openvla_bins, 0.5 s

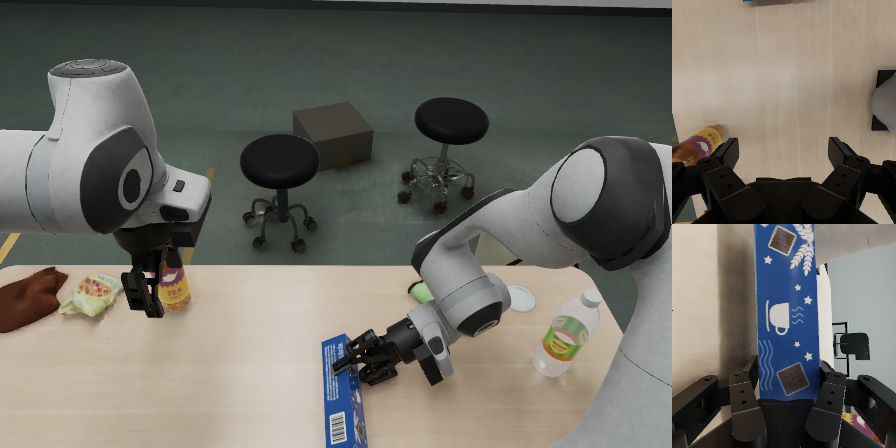R 16 279 865, -88 48 -1, -36 -68 -64, 49. L -246 91 674, -2 74 67, -3 67 -74, 85. Camera 839, 3 -73 -69

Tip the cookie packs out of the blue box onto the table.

129 109 99 175 91 157 147 128 128 128 128 128 128 255
